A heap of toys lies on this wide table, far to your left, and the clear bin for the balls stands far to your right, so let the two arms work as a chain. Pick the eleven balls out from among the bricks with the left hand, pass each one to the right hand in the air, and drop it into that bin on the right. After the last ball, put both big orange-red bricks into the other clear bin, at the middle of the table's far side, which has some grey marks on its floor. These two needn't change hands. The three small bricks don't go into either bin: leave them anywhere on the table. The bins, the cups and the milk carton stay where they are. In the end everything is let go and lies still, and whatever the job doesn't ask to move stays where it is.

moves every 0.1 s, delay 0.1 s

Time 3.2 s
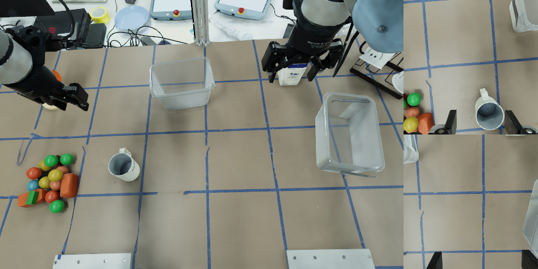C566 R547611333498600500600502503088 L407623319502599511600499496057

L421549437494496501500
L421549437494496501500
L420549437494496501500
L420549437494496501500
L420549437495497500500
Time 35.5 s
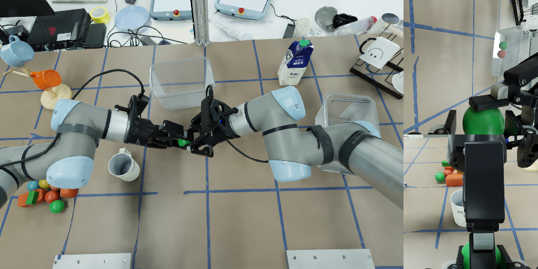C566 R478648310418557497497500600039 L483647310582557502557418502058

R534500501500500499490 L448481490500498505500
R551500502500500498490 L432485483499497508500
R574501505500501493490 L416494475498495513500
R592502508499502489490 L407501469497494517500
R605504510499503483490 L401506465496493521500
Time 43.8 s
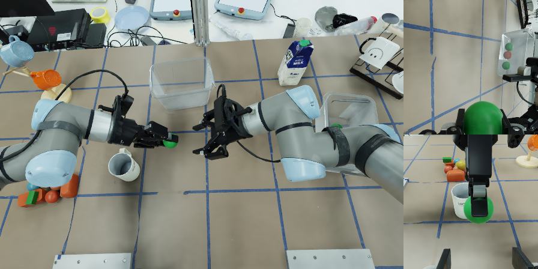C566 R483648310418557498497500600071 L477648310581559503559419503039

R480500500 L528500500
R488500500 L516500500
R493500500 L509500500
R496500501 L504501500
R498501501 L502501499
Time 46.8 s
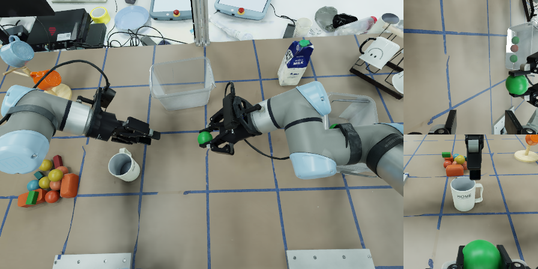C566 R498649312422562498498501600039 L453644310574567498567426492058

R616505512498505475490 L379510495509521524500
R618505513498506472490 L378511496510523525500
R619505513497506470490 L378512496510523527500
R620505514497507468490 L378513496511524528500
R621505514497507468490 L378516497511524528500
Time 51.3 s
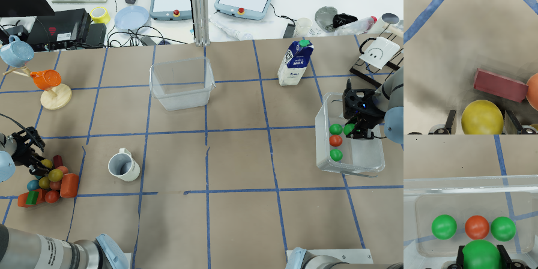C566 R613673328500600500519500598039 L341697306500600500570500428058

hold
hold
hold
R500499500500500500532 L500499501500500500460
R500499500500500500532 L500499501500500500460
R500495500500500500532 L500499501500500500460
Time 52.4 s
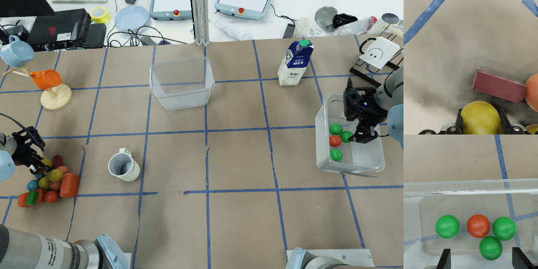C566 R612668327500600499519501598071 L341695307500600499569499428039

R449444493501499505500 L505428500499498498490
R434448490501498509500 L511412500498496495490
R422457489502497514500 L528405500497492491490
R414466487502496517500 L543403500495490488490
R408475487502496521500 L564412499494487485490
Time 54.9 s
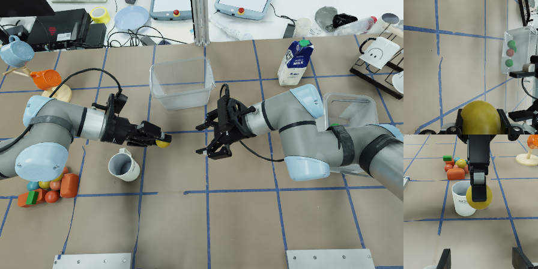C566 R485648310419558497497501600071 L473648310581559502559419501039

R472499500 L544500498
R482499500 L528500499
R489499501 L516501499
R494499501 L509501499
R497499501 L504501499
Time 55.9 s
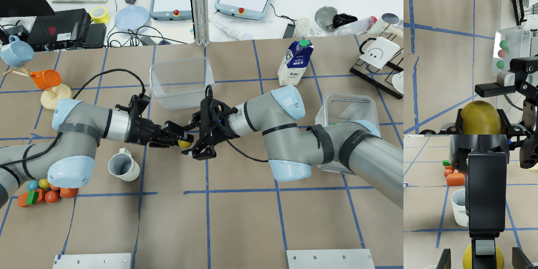C566 R478648310418558497496500600071 L484648310582558502558418502039

R499503502500500500460
R499503502500500500460
R499502501
R499502501500500500460
R500501500500500500460
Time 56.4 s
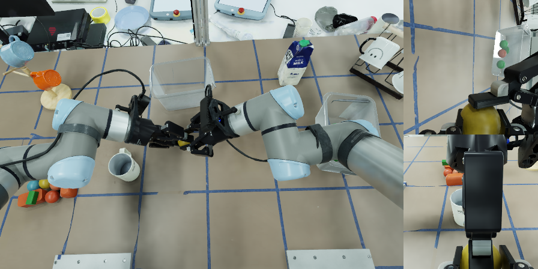C566 R477648310418558497496500600036 L484649310582558502558418502039

R500501501500500500464
R500501501500500500464
R501500501500500500464
L501499500500500500519
L500498500500500500519
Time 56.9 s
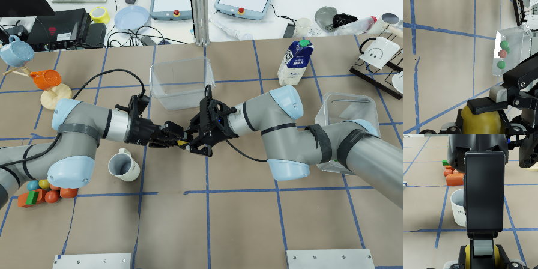C566 R477649311418558497496500600036 L484649310582558502558418502039

L497495500500500500519
L493491500500500500519
R508500500 L482484499500499500514
R514501500 L471478500
R534501501 L451480497498494503500
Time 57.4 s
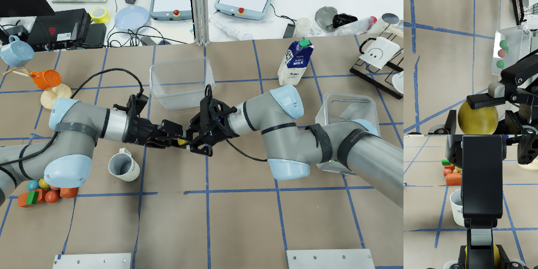C566 R478649311418558497496500600036 L482647310582558502558418503058

R551501501500501499490 L434484495495490506500
R574501504499502494490 L418492492492483511500
R592502506499503489490 L407500490488478514500
R604504508498504483490 L401506488485472517500
R612504509498504479490 L397510487483468519500
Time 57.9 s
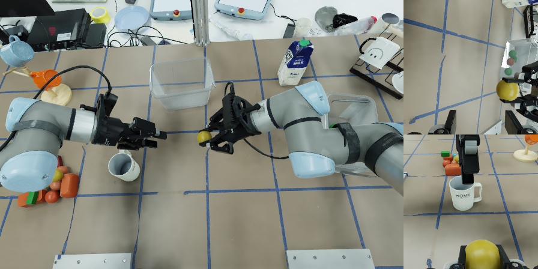C566 R498649313422563498498501600036 L459643308575565509563425518058

R616505510498505475490 L395511487481465521500
R618504511498505473490 L394512487480462523500
R619504512497506471490 L393513486479460524500
R620504512497506469490 L393514486478459525500
R620504513497507468490 L392516486478458525500
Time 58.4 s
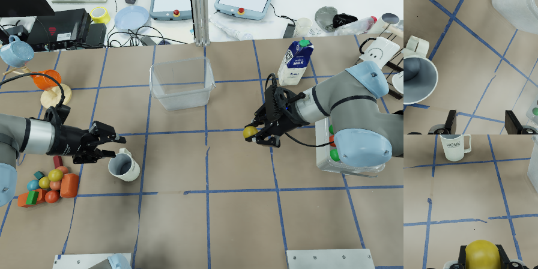C566 R533651317442581501504502600036 L428647304552583518564447556058

R620504513497507467490 L392517486478458526500
R620504513497507467490 L392519486479459525500
R620503513497507468490 L393520486480460525500
R620503513497506469490 L394523486481463523500
R621503513497506471490 L396526486482465522500
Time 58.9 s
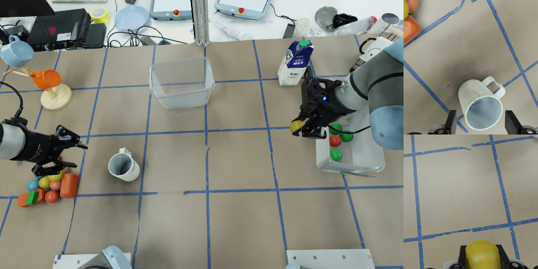C566 R569653322473596501512502599036 L396654300522597513543479588058

R616503513498505475490 L403527487485470519500
R611503513498505478490 L411528488487474516500
R596503511498504483490 L425527490490481512500
R583503509499503488490 L436525491493486509500
R563502507499502492490 L452520494495491506500
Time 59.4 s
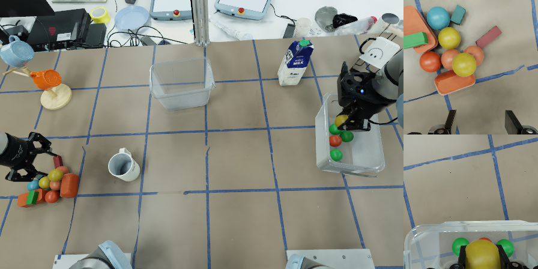C566 R602654326496600500518501598036 L370662296503600502519498598058

R546501505500501495490 L465515495497495503500
R529501503 L478510497499497502500
R517500502 L487506498
R509500501 L492503499
R505500500 L496502499
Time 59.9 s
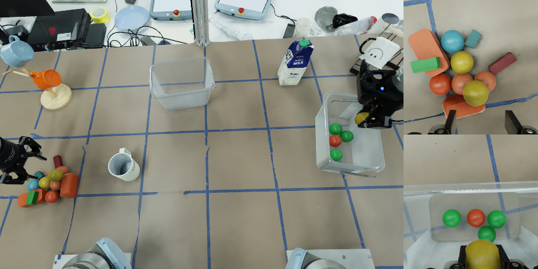C566 R613654327500600500519500598036 L361666295500600500514500599058

R502500500 L497501499
hold
hold
hold
hold
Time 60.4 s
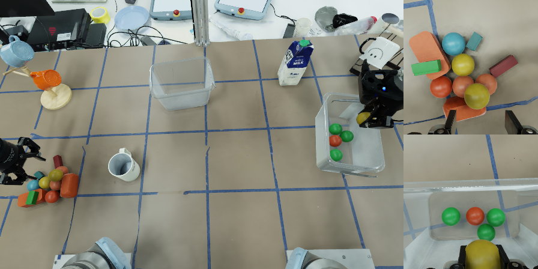C566 R613654327501600500519500598036 L361666295500600500514500599058

hold
R500503498 L501505501
R499505496 L501511501500502500500
R498513491 L501523500500505500500
R497520487 L501534500500507500500
R496530481 L501538500500507500500
R495537476 L501538500500506500500
R495540474 L502535500500504500500
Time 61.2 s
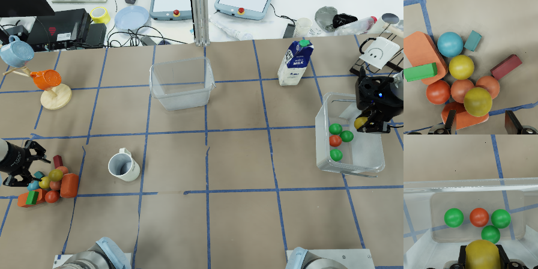C566 R613660324500600500519500598036 L360675295500600500519500598058

R495541473 L502532500
R495536476 L502530500
R495532479 L501529500
R496524484 L501525500
R497518488 L501522500
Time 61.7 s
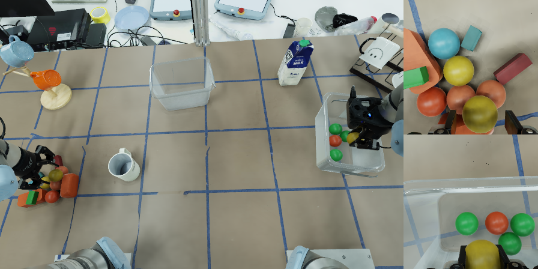C566 R611671317501600500519500598036 L361684295500600500521500598058

R498511492 L501516500
R499506495 L501510500
R499503497 L501506500
R499501499 L501503500
hold
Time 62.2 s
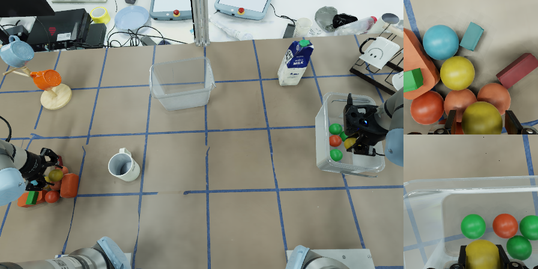C566 R611674315501600500519500598036 L361688295500600500521500598058

hold
hold
R500500500500500501536 L501500501500500500460
R500499500500500501536 L501499501500500500460
R500494500500500500536 L500499501500500500460
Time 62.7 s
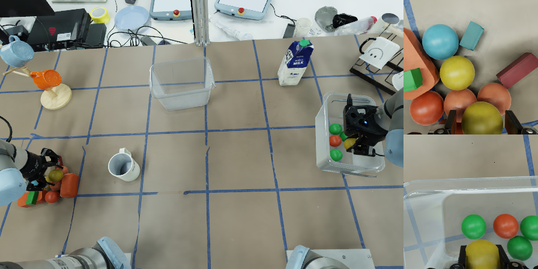C566 R611674315500600500519500598036 L361688295500600500521500598058

R500488500500500500536
R494472501500500500533 L499493500500500500460
R489458501500500500516 L499486500500500500462
R470447500500500502500 L502468501500500500462
R453440499500499504500 L504450501500500500462
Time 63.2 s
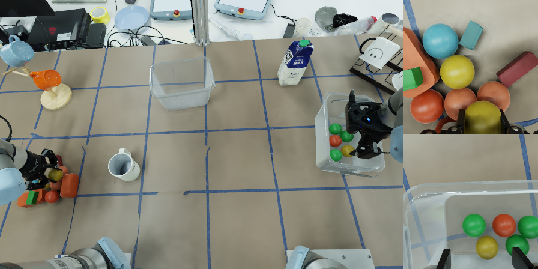C566 R609667315500600500519500598071 L361686295500600500521500598038

R432444498501498509500 L517431503502504497490
R416450497501497513500 L529417505505508494490
R404462497502496519500 L550416508508516490490
R397472496502495522500 L567419510512521486490
R393481496502494526500 L584432512515527482490
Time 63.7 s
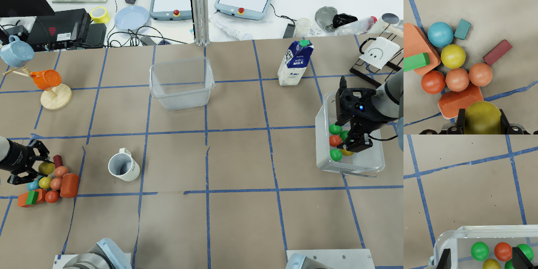C566 R586652314487599501516501599071 L369665296506600504529495595038

R390488496502494528500 L596443514517531480490
R389492496502494531500 L605458515519535477490
R389495496502493532500 L610469516520537476490
R389497495502493533500 L614480516521539475490
R389498495502493533500 L615487516522540474490
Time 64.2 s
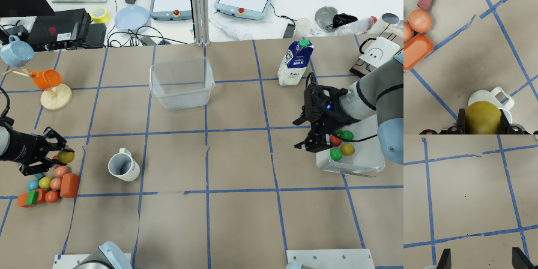C566 R553649313457590501508503600071 L399650301532594515556468577038

R389498496502493532500 L617493515522540473490
R389498496502494531500 L617495515522540473490
R389499496502494529500 L617497514522539474490
R389499495502494528500 L617498513521538475490
R392499495502495524500 L616498512519536476490
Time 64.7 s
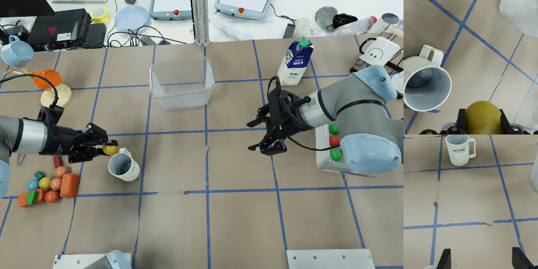C566 R519648312430572500501501600071 L435649307562577515567437539038

R395499494502495521500 L616498511518533478490
R405499494501497515500 L611499509515528481490
R415500495500498510500 L606498507513523484490
R429500495500498506500 L592499505509516489490
R440501496500499503500 L580499503506510493490
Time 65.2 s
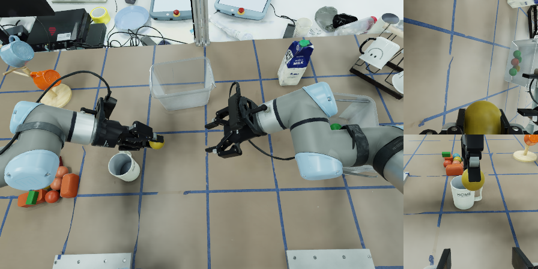C566 R490648311419558498497500600071 L468648310580560505560420507038

R455500498 L560499501503506496490
R465500499 L545499501502503498490
R478501499 L528500500
R487501500 L516500500
R493501500 L508500500
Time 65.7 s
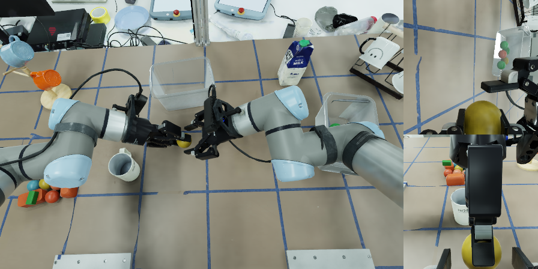C566 R479648310418557497497500600071 L483648310582558502558418502038

R496501501 L504500500
R498501501
hold
hold
hold
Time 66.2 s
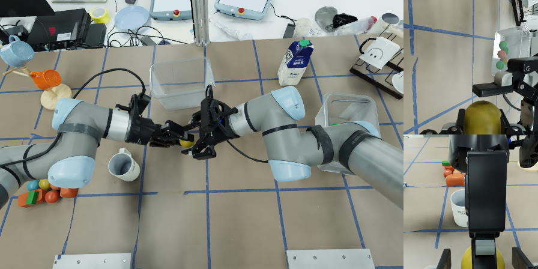C566 R478648310418557497497500600071 L484648310582558502558418502038

R503500500500500500460
R505499500500500500460
R505499500500500500460
R504499500
R503499499500500500460
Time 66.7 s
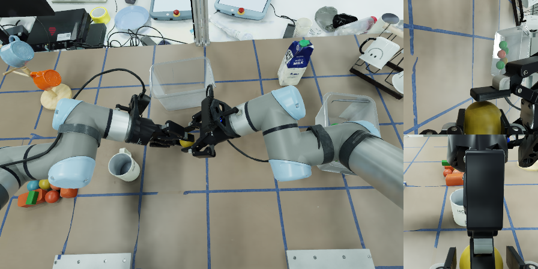C566 R478648311418557497497500600045 L484648310582558502558418502038

R502500500500500500460
R505497498500500500461
R504497499500500500461
R504497499500500500461
R503498499
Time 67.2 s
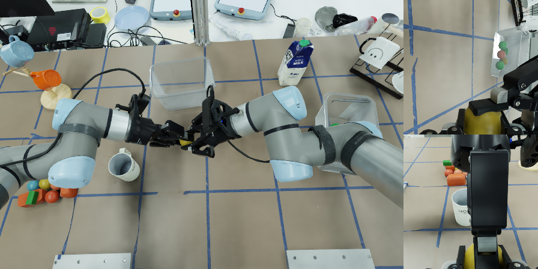C566 R479648310418557497496500600039 L485648310582557502557418502038

R503499500
R502499500
R502499500
R502499500 L498501500500500501514
R502499500 L498501500500500501514
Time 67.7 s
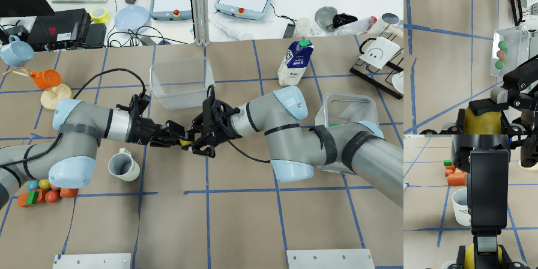C566 R479648310418557497496500600039 L485648310582557502557418502038

R502499500 L494497500500500501514
R503499500 L490493500500500501514
R509499500 L479485500500499501510
R514499500 L468477500
R533500501500501499490 L447480498499497504500
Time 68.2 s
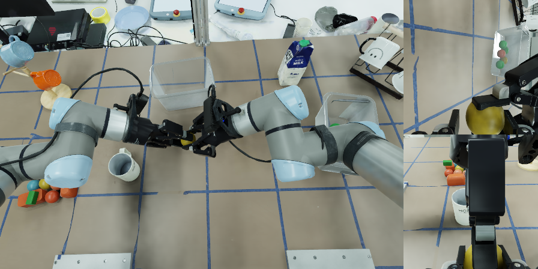C566 R480648310418557497496500600039 L482646310582558502558418502051

R550500502 L430485497497495508500
R573501504499502494490 L414493495496492513500
R591502506499502489490 L403500493494490516500
R604504508498503483490 L396505492493488520500
R611505510498504479490 L392509491492486523500
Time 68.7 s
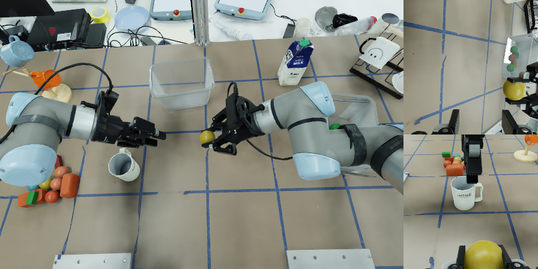C566 R500648312422562498498501600039 L458644309574567505566425510051

R615505512498505475490 L390511491491484525500
R617505512498506473490 L389512491491483527500
R618505512497506470490 L389513491490482528500
R619505513497506469490 L389515491490482529500
R619505513497507468490 L389518491490481530500
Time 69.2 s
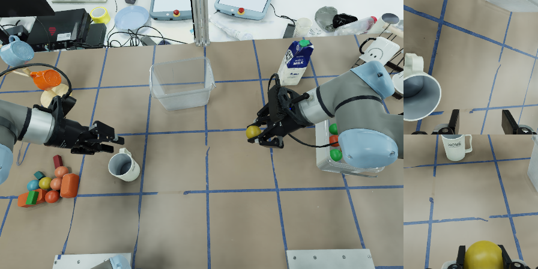C566 R534650316442581501504502600039 L426648306553584508580447528051

R619504514497507467490 L389520491490481530500
R619504514497507467490 L390525491490482529500
R619504514497507468490 L391528491490482528500
R619504514497506469490 L393535491491483526500
R620504514497506471490 L396540490491484525500
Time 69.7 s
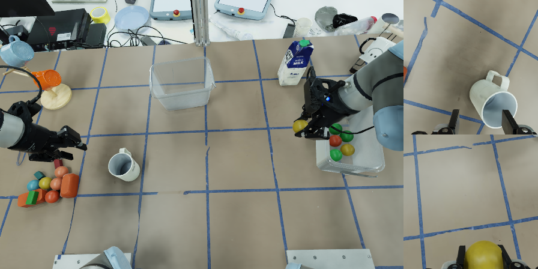C566 R570652321473596501512502599039 L393655304524597506584476548051

R615504514498505475490 L405544491493486522500
R609503513498505478490 L413546492493488519500
R595503511499504483490 L428544493495491514500
R582503510499503488490 L441541494496493511500
R562502507499502492490 L457533495498496507500
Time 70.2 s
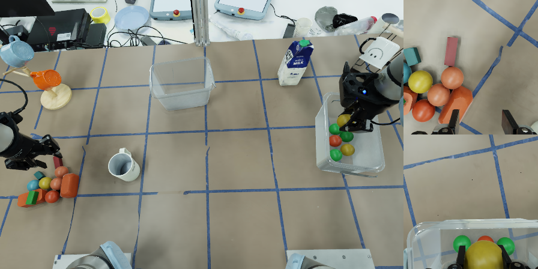C566 R602653325496600500518500598039 L367669301503600501580497560051

R546502505499501496490 L469525496499497504500
R529501503 L480516497
R517501502 L488509498
R509500501 L493505499
R505500501 L496502499
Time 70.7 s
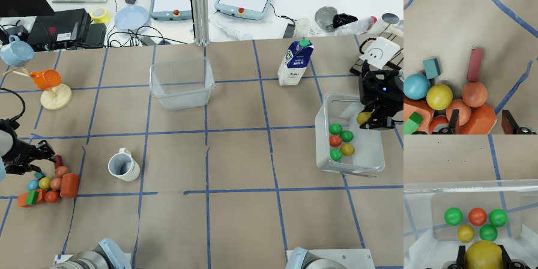C566 R613654326500600500519500598039 L360675300500600500579500562051

R502500500 L498501499
hold
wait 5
R499502500 L501505501
R499505500 L501511501
R499513501 L501524501
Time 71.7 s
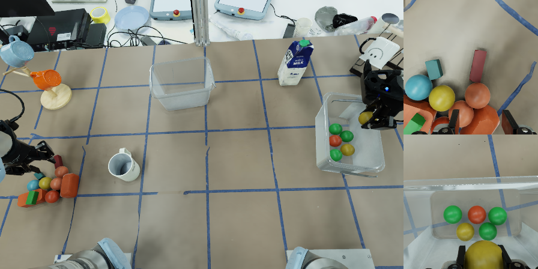C566 R614654326500600499519501598039 L359675300500600500579500562051

R499521502 L500536500
R499531502 L500539500
R499540502 L500539500
R499542502 L500536500
R498543502 L500533500
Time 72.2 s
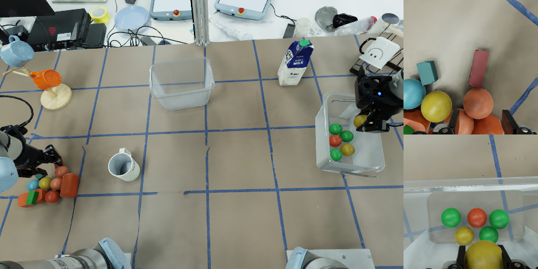C566 R613662327500600500519500598039 L359685300500600500579500562051

R499538502 L500531500
R499534501 L500530500
R499526501 L501526500
R500520501 L501523500
R500513501 L501517500
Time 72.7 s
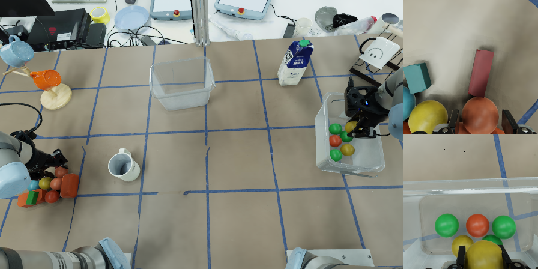C566 R613672327500600500519500598039 L359694300500600500579500562051

R500508500 L500511500
R500504500 L500507500
R500503500 L500504500
L500502500
hold
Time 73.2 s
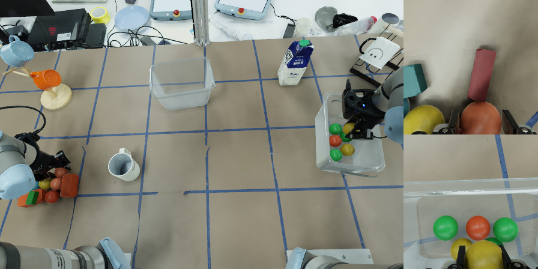C566 R613673327500600500519500598039 L359697300500600500579500562051

hold
R501500500500500500532 L500501500500500500460
R501499500500500500532 L500500500500500500460
R500493500500500500532 L500500500500500500460
R500488500500500500532
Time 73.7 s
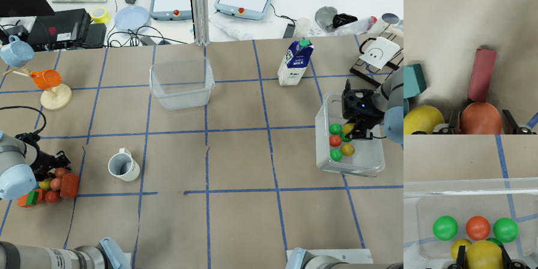C566 R613674327500600499519501598042 L359697300500600500579500562036

R494471499500500500529 L500492500500500500464
R488455499501500500513 L500485500500500500465
R468444496501500502500 L500464500500500500465
R451437493501499504500 L500444501500500500465
R429442490501498509500 L507421502501503496490
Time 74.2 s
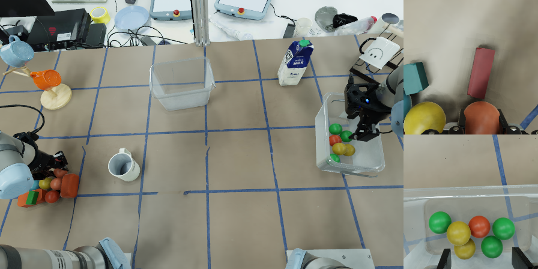C566 R608663327499600499518501598071 L359692300500600500579500562035

R414449488502497514500 L515404502503505493490
R402461486502496519500 L535399504505508488490
R396471484502495523500 L552400504506511484490
R391480483502494526500 L574413506507513480490
R389487483503494528500 L590425507508515477490
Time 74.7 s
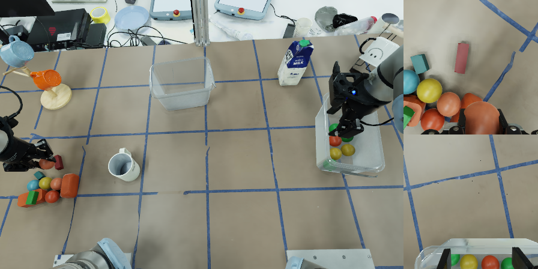C566 R581651323481598501514502599071 L368665301511599503582489556035

R388492482503494530500 L604443509509516474490
R388495482503494532500 L613456510510517472490
R388496482503493532500 L618470510511518471490
R388496482502493533500 L621480510511519470490
R388496483503493532500 L623487510511519470490
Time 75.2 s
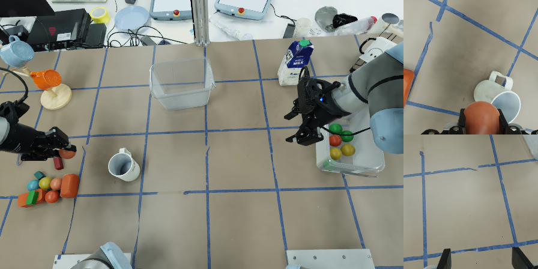C566 R547649318451587501507503600071 L401650305540591508584460538035

R388496483503493531500 L624493509511519470490
R388497484502494529500 L624495509510518471490
R388497485502494528500 L624497509510517472490
R390497487501495525500 L624497508509516474490
R392497488501495522500 L624497507508515475490
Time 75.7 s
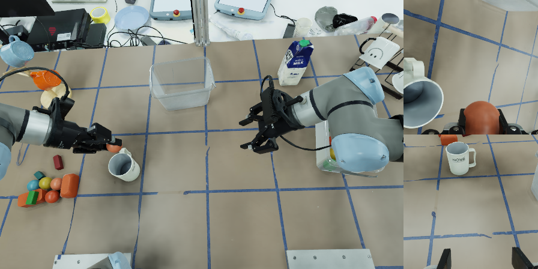C566 R513649313427568499500501600071 L438649308567574508572433517035

R403497491501497515500 L620498505507514478490
R413498492501498510500 L615498504506512481490
R427498494500499506500 L601499502504509487490
R439499495500499503500 L588499501503506492490
R453498497 L567499500502503495490
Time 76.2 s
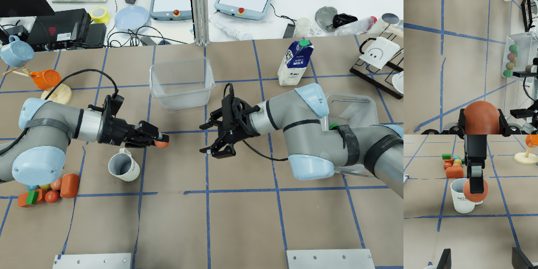C566 R487649311419558498497500600071 L472648310580559503559419503035

R464498498 L550499499
R477498499 L532499499
R486499500 L519500499
R492499500 L510500499
R496499501 L505500499
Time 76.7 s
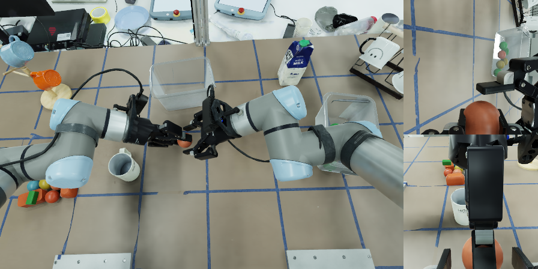C566 R478648310418558497497500600071 L484648311582557503557418502035

R498499501 L503500500
hold
hold
hold
R500499500500500500460
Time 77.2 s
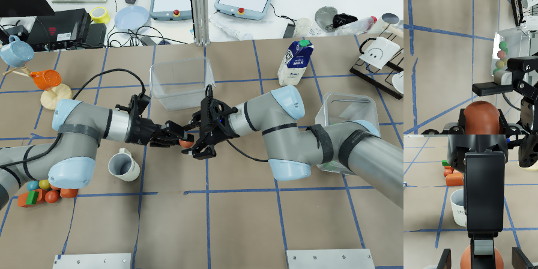C566 R478648311418558497497500600071 L485648310582557503557418502035

R500500500500500500460
R500500500500500500460
hold
R500500499500500500460
R500500500500500500460
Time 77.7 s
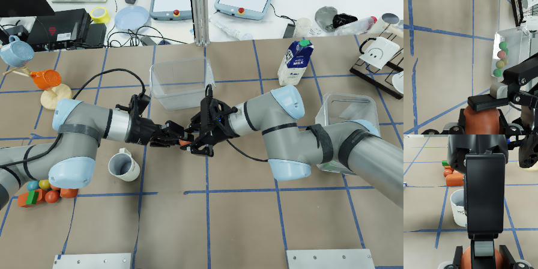C566 R477648310418557497496500600039 L484648311582558503558418502035

R504498498500500500461 L501499498
R504498498500500500461 L501500498
R503498498500500500461
R503498499
R502499499
